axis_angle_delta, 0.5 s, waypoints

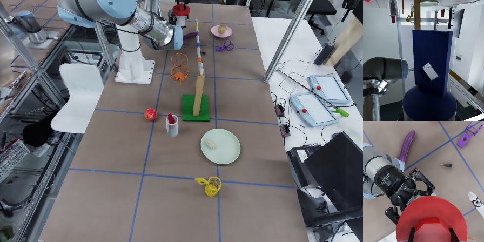R 325 194 406, -1 3 -100, 83 -55 -3, 53. L 323 191 326, 30 -89 34, 95 31 0, 65. Camera 406 -1129 996, -2 57 -82, 100 7 2

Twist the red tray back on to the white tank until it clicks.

right position: 0.0 -0.1 -1.8; rotation: -0.56 0.19 -0.80 0.2; gripper: 1.3
left position: 0.0 0.0 -0.1; gripper: 2.5
